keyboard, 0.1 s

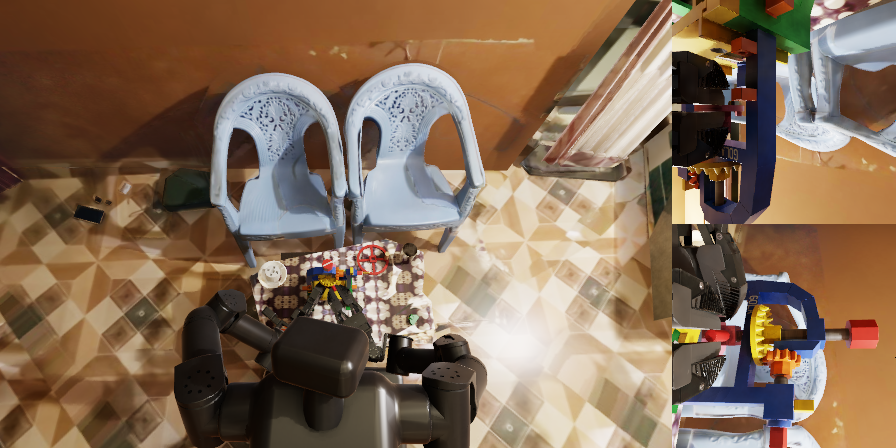R -16 1244 328, -50 1 87, 87 2 50, 12. L -63 1261 346, 53 2 85, 2 -100 1, 7. Camera 1405, -1 90 43, 100 1 0

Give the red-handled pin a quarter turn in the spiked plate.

R> x12 L> z14
